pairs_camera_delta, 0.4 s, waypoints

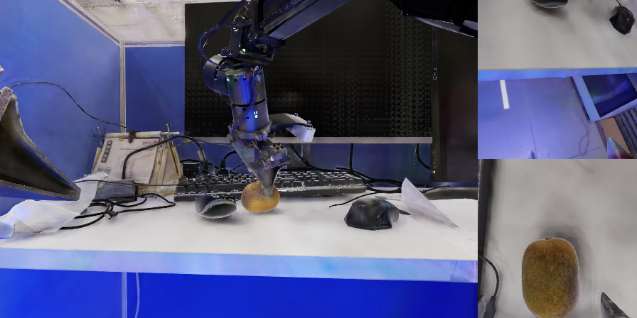R 36 31 544, 16 86 48, 31 42 -85, 76. L -163 41 234, 54 43 73, 83 -39 -39, 88. Camera 120, 1 -100 -4

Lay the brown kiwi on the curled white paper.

R: position x=+2 y=+29 z=+16 rotation rx=-0.3 ry=-1.3 rz=+0.6 grip=+1
